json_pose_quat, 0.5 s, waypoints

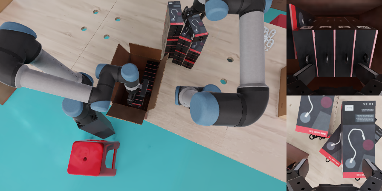R 348 -295 435, 19 3 -98, 15 -99 -1, 85. L 46 49 185, 0 0 -100, -94 34 0, 69. Camera -308 15 1122, 35 -2 -94, -8 -100 -1
{"right": {"position": [0.348, -0.295, 0.435], "rotation": [0.011, -0.993, -0.072, -0.094], "gripper": 0.085}, "left": {"position": [0.046, 0.049, 0.185], "rotation": [0.001, 0.576, -0.817, 0.000], "gripper": 0.069}}

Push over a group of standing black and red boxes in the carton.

{"left": {"position": [0.062, 0.088, 0.178], "rotation": [-0.019, 0.573, -0.819, -0.013]}}
